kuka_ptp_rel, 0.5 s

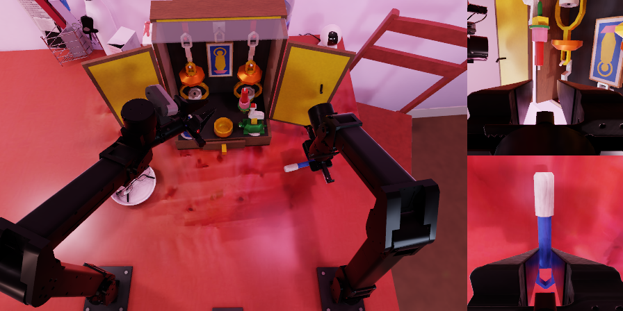R joints 8 105 76 -55 2 85, 352 -253 63, 10 -2 -99, 96 25 9, 13. L joints -23 90 60 19 29 4, 406 45 263, 60 -78 -16, 79 61 -2, 30. Camera -5 -4 861, 43 -2 -90, 0 -100 2

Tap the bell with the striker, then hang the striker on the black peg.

R: PTP_REL {A1 10.31, A2 -7.52, A3 -8.82, A4 16.95, A5 7.98, A6 -23.38}
R: GRIP(0.0)
L: PTP_REL {A1 9.77, A2 -22.84, A3 -12.57, A4 -10.81, A5 -4.88, A6 -1.00}
L: GRIP(30.0)
